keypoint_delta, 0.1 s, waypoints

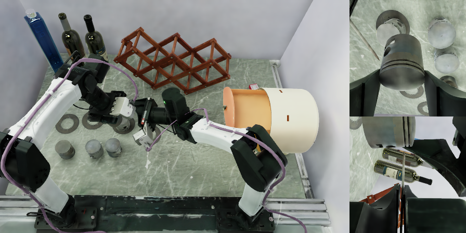R -116 739 494, -93 28 22, -30 -95 -5, 2. L -200 759 466, 35 93 9, -22 18 -96, 57. Camera 944, 4 85 52, 100 -4 0

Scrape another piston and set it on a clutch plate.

R501500502498494498501503498 L500502499508492539490507460
